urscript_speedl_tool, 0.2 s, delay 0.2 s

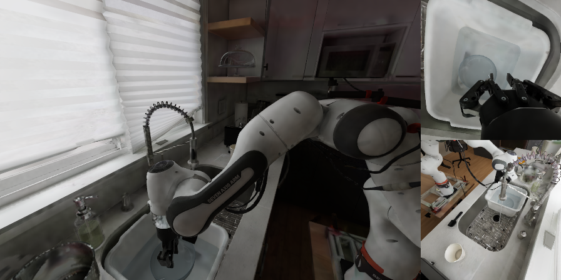R -127 570 381, 2 100 -3, -14 -3 -99, 40. Camera 548, 0 36 93, 100 0 0

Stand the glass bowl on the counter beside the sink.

speedl(in_tool([0.001, -0.002, -0.003, 0.01, 0.00, -0.01]), a=5)
rq_move(133)
